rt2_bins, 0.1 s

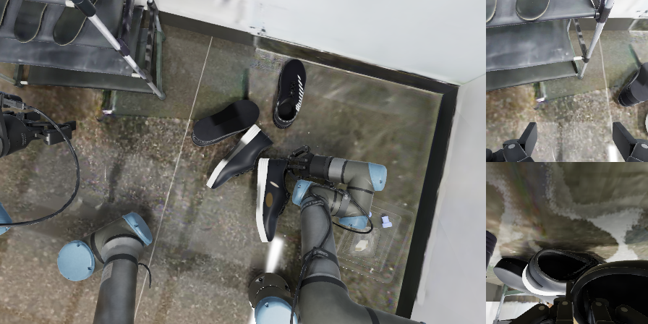R 468 -218 103, -4 81 -58, -100 -2 4, 15. L 374 359 422, 47 -2 -88, 1 -100 3, 88. Camera 336 -112 1079, 9 3 -100, 27 -96 0

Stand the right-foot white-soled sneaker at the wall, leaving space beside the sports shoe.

0 128 128 133 125 128 126 255 128 128 128 128 128 128 0
